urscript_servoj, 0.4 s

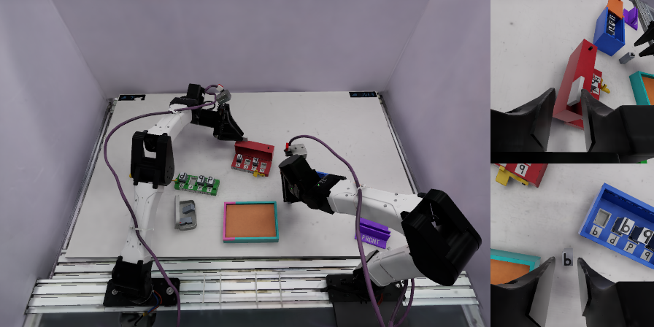R joints 41 80 41 -13 20 25, 277 -126 71, 66 11 -74, 16 -99 -1, 29. L joints -12 152 133 -46 79 40, 489 31 92, -13 -97 -18, -91 5 41, 35. Camera -172 7 881, 56 1 -83, -2 -100 -2
servoj([0.7119, 1.3912, 0.7196, -0.2351, 0.3514, 0.4367]) # right
rq_move(168) # right
servoj([-0.2098, 2.6612, 2.3219, -0.8016, 1.3729, 0.6970]) # left
rq_move(150) # left

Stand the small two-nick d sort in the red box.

servoj([0.7222, 1.4528, 0.6482, -0.1087, 0.3606, 0.4403]) # right
rq_move(149) # left
